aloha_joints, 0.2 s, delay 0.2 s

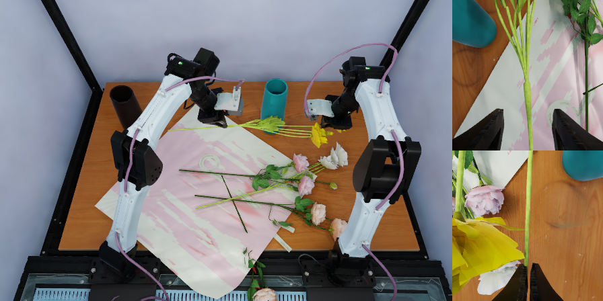R joints -4 113 109 -78 -13 -94, 409 -290 184, 15 22 -96, 99 1 16, 2. L joints -27 132 141 -83 23 70, 412 21 208, 5 -47 -88, -98 14 -13, 36. Camera -173 -5 959, 53 2 -85, 2 -100 -2
[-0.480, 2.308, 2.469, -1.446, 0.406, 1.216, 0.41, -0.067, 1.968, 1.904, -1.356, -0.225, -1.641, 0.02]

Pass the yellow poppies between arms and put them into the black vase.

[-0.480, 2.316, 2.467, -1.444, 0.409, 1.214, 0.41, -0.067, 1.968, 1.904, -1.356, -0.225, -1.641, 0.00]
